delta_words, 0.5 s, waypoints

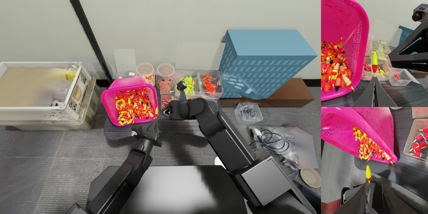R 20 504 264, -69 67 25, 72 64 28, 24. L -18 541 242, 35 4 94, 88 -36 -31, 0. Base. Camera 656, 0 87 50, 100 0 0

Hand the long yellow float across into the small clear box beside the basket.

R tipaway 0 open 1 L right 5 up 1 tipaway 2 cw 2 tipright 2 B500500500
